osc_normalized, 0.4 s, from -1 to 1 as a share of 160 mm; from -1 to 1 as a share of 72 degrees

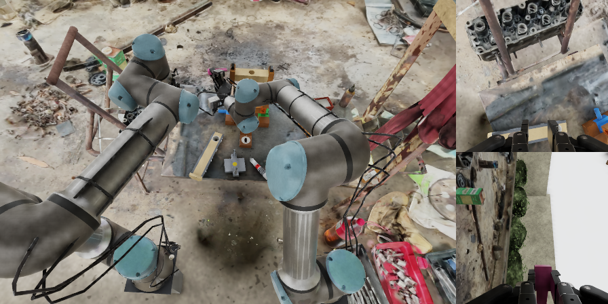R 719 142 288, 87 50 0, 0 -1 100, 21. L 489 272 305, 20 -1 -98, 90 -39 19, 27. Camera -135 47 1015, 54 1 -84, 6 -100 2

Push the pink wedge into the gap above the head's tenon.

[-0.004, -0.023, -0.002, -0.007, 0.001, -0.007, 1.00, 0.001, -0.002, -0.001, 0.000, 0.002, 0.000, 0.40]
